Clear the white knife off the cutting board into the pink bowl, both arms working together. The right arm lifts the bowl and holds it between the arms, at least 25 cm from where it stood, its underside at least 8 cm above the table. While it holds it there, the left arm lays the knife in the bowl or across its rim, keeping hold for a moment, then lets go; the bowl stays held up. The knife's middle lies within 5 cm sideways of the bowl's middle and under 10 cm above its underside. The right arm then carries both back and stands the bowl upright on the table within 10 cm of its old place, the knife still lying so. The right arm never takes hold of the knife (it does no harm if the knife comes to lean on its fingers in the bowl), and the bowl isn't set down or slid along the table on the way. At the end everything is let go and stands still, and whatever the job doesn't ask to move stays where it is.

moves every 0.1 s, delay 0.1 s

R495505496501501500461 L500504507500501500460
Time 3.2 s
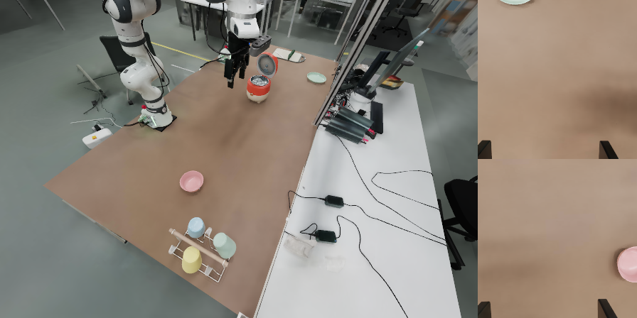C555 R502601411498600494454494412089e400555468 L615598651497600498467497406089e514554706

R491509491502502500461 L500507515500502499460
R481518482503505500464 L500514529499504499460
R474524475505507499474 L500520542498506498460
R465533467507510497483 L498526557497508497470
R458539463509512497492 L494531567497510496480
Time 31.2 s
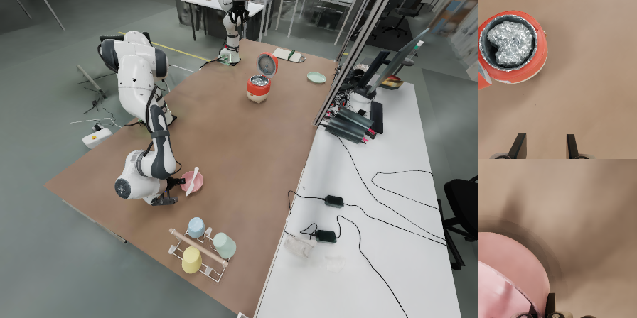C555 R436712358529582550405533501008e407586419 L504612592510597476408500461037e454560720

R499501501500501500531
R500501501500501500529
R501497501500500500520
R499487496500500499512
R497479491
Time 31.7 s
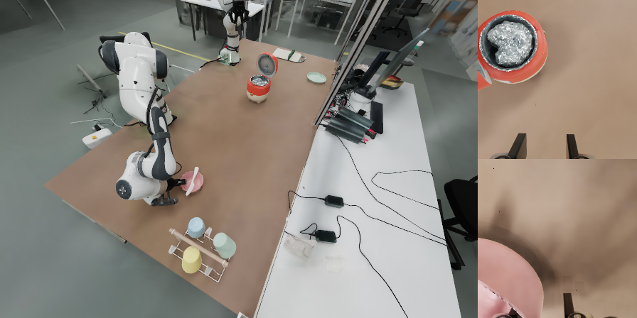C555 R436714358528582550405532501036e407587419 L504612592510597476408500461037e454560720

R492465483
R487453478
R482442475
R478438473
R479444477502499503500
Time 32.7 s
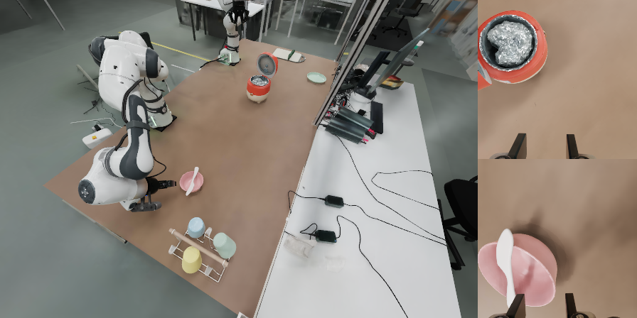C555 R430692343532582548407535502038e401585417 L504612592510597476408500461037e454560720

R494492504502498504500
R494493504502499504500
R496493503502499503500
R497495502
R498497501
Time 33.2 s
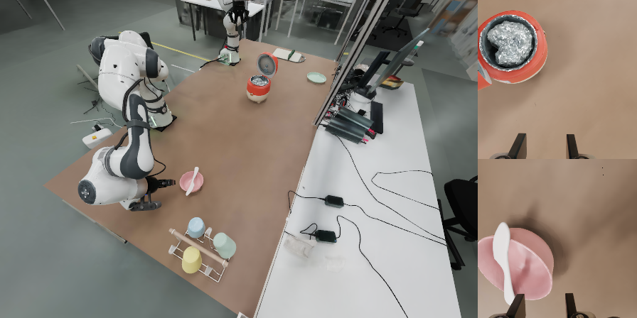C555 R429690344529582550406533502038e401585417 L504612592510597476408500461037e454560720

hold
hold
hold
hold
hold
hold
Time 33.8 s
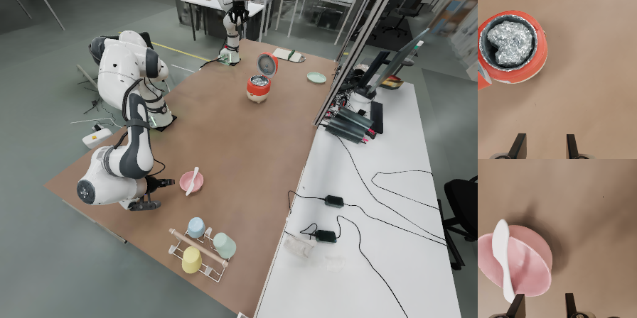C555 R428689344529582550405532502038e401585417 L504612592510597476408500461037e454560720

hold
hold
hold
hold
hold
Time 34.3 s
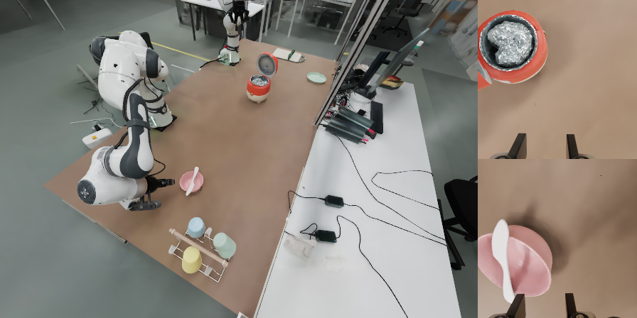C555 R428689345528582550405532502038e401585417 L504612592510597476408500461037e454560720

hold
hold
hold
hold
hold
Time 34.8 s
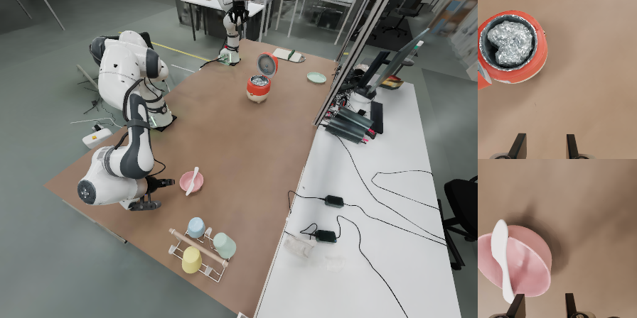C555 R428690345528582550405532502038e401585417 L504612592510597476408500461037e454560720

hold
hold
hold
hold
hold
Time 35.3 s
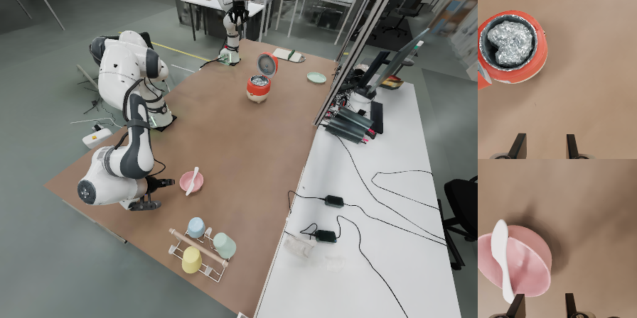C555 R428690345528582550405532502038e401585417 L504612592510597476408500461037e454560720

done
